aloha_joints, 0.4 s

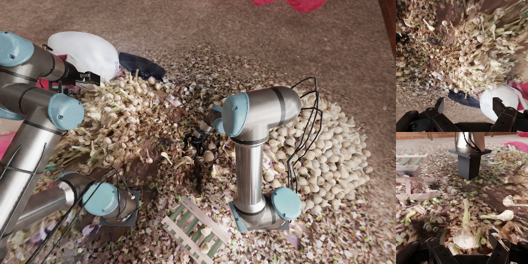R joints 105 -57 119 -119 -50 -316, 296 42 103, -57 51 -64, 67 74 0, 80. L joints 72 -126 111 -103 -81 -17, 377 412 579, 50 1 -87, -1 100 0, 87. Camera -142 -22 1130, 50 1 -87, 2 -100 0
[1.250, -2.201, 1.936, -1.800, -1.407, -0.289, 1.00, 1.825, -0.998, 2.080, -2.072, -0.876, -5.508, 0.92]

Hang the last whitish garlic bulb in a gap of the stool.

[1.250, -2.201, 1.936, -1.800, -1.407, -0.289, 1.00, 1.829, -0.960, 2.093, -2.133, -0.869, -5.494, 0.92]
